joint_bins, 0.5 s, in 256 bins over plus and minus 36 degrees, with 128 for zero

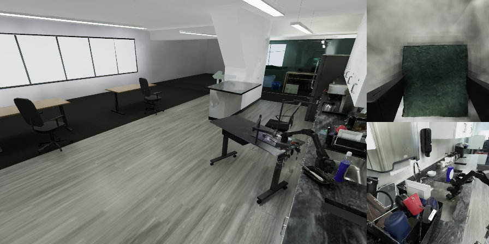R joints -37 149 99 -21 -5 -15, 426 -307 18, 31 -13 -94, -37 -93 1, 65. Camera 208 -2235 1180, -56 73 -38, 79 61 0

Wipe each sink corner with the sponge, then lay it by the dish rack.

139 84 91 121 111 117 178
